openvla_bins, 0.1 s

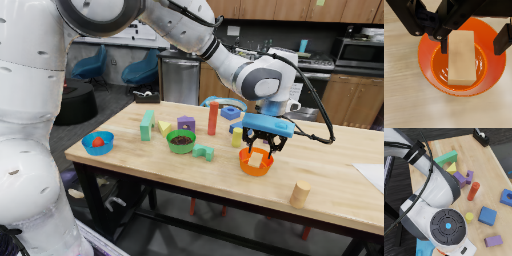R 234 88 723, -2 86 51, 89 26 -39, 62. Camera 505, 2 -86 -50

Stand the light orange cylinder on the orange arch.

135 130 115 128 128 128 179
